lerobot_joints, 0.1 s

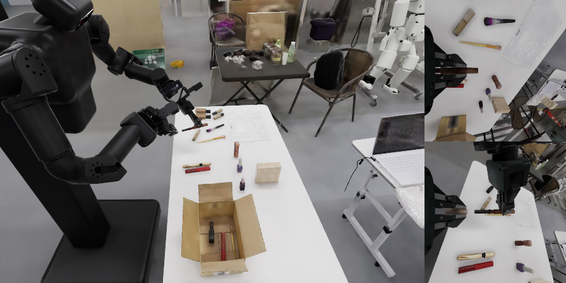R joints -23 -19 68 -107 -80 24 -55, 313 135 143, 45 48 -75, 32 -87 -36, 13. L joints -1 44 -23 -112 101 22 45, 430 186 149, 58 -29 -76, 26 -82 51, 14. Camera 492 -793 860, 0 77 -64, 100 -1 0
{"right_j1.pos": -23.1, "right_j2.pos": -18.7, "right_j3.pos": 68.4, "right_j4.pos": -107.1, "right_j5.pos": -80.5, "right_j6.pos": 23.7, "right_j7.pos": -54.9, "right_grip.pos": 12, "left_j1.pos": -0.9, "left_j2.pos": 44.5, "left_j3.pos": -23.1, "left_j4.pos": -112.1, "left_j5.pos": 101.4, "left_j6.pos": 22.5, "left_j7.pos": 44.6, "left_grip.pos": 13}

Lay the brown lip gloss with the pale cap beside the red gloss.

{"right_j1.pos": -22.3, "right_j2.pos": -19.3, "right_j3.pos": 68.7, "right_j4.pos": -108.2, "right_j5.pos": -80.1, "right_j6.pos": 23.3, "right_j7.pos": -55.1, "right_grip.pos": 0, "left_j1.pos": -0.9, "left_j2.pos": 44.5, "left_j3.pos": -23.1, "left_j4.pos": -112.1, "left_j5.pos": 101.4, "left_j6.pos": 22.5, "left_j7.pos": 44.6, "left_grip.pos": 0}
